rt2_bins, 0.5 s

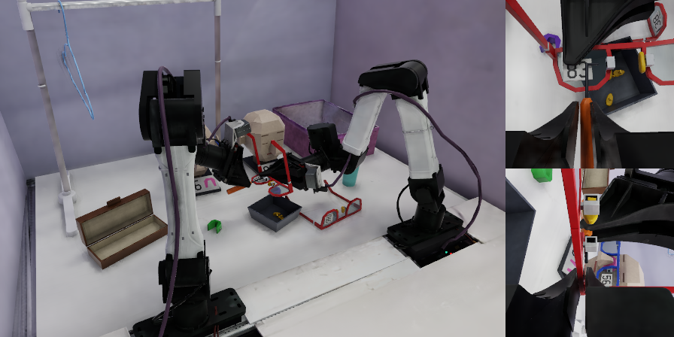R 290 -6 97, 0 99 -15, 17 15 97, 4. L 287 54 106, -11 -90 -43, -98 4 17, 13. Camera -466 417 610, 78 -39 -49, -45 -89 1

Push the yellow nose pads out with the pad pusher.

0 128 128 128 128 128 127 255 128 130 129 128 128 128 255
